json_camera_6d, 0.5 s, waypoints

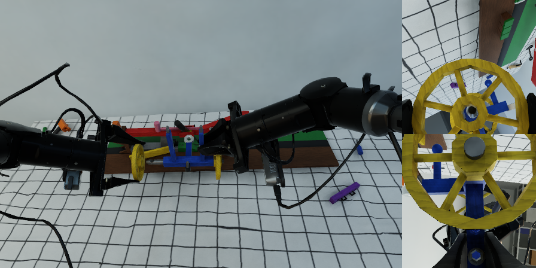R 6 24 484, -85 32 42, 0 80 -61, 12. L -135 58 523, 78 20 60, -1 -94 33, 75. Camera 550, -5 -72 -70
{"right": {"position": [0.006, 0.024, 0.484], "rotation": [0.526, 0.516, 0.677, 0.001, 0.795, -0.607], "gripper": 0.012}, "left": {"position": [-0.135, 0.058, 0.523], "rotation": [-0.629, 0.263, 0.732, -0.013, -0.945, 0.328], "gripper": 0.075}}

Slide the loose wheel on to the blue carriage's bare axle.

{"right": {"position": [0.006, 0.024, 0.484], "rotation": [0.526, 0.516, 0.677, 0.001, 0.795, -0.607], "gripper": 0.000}, "left": {"position": [-0.135, 0.058, 0.526], "rotation": [-0.626, 0.268, 0.732, -0.015, -0.943, 0.332], "gripper": 0.065}}
